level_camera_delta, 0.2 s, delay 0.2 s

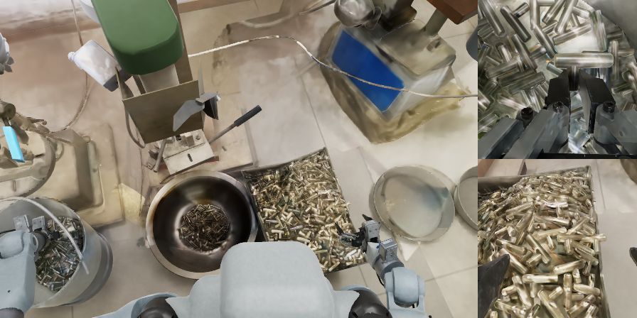R 372 1162 316, -24 58 78, 96 1 28, 101. L -681 1296 289, -10 94 32, 94 -1 34, 10. Camera 1542, 0 91 42, 100 0 0

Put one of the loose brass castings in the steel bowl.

L526453452516502500490
